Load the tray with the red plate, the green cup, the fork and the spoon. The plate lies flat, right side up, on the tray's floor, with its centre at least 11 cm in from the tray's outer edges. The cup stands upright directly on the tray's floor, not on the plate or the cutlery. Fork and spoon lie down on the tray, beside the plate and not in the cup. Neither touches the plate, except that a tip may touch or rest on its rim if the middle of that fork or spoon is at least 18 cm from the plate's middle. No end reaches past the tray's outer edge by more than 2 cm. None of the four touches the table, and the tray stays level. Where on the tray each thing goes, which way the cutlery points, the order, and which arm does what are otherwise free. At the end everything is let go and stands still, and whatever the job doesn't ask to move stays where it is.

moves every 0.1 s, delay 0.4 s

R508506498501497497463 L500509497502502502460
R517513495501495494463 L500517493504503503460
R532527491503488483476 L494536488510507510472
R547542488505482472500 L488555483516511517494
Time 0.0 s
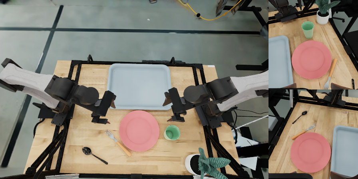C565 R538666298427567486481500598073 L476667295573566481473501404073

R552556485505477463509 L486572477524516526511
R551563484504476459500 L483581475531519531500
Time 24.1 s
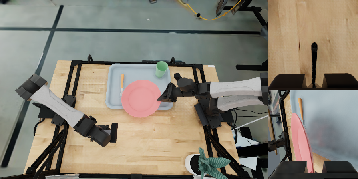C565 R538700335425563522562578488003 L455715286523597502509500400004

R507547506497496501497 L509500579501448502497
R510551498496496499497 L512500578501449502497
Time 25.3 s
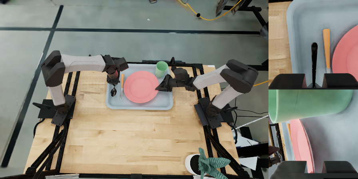C565 R539719355425562525560579486003 L471718364500597525600500499004

R518527486492500491497 L499515497499500500497
R518525486493500491497 L500511497
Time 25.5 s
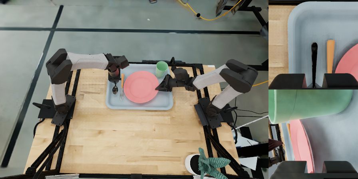C565 R539719355425562525560579486003 L471724366500597525600500502004

R516522487493500491497 L497512496
R513517489494499493496 L495513494
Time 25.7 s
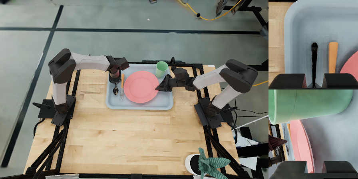C565 R539719355425562525560579486003 L471726366499597525600500502004

R510513491495499494496 L494513494498500502497
R508510492496499495495 L493512494498500502497
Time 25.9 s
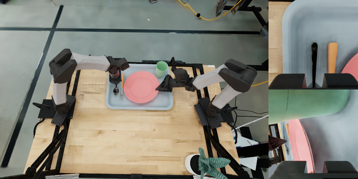C565 R540721354426563524561577485005 L472726367501597526600499502004

R506508494497499496494 L494512494498500502497
R503505496499499497494 L494511494498500502497
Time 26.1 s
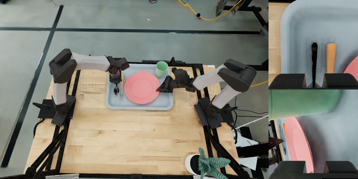C565 R542723353428565523563576483006 L472727367501596526600498502004

R502503497 L494511494498500502497
R501502498 L495509494498500502497
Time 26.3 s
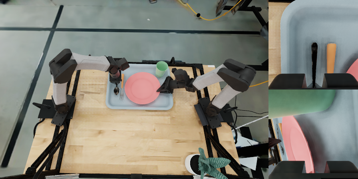C565 R542724353429567522564574482007 L472727367501596526600498502004

L497507496
L500503497
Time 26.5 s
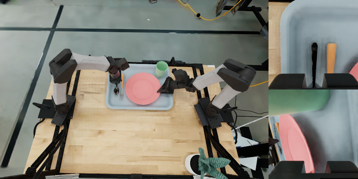C565 R543725352430568521566573481007 L472727367501596526600498502004

L501501498
hold
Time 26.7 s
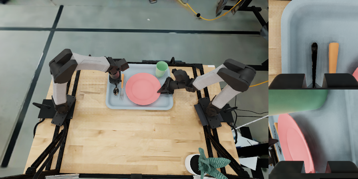C565 R543725352430569521566573481008 L471729366500597526600500502004

hold
hold
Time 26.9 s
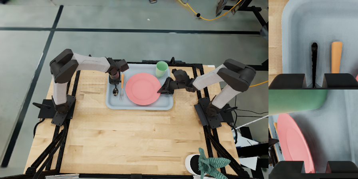C565 R543725352430569521566573481008 L470729366499597525600500502004

hold
R497496503501500502520 L499500500499500501519
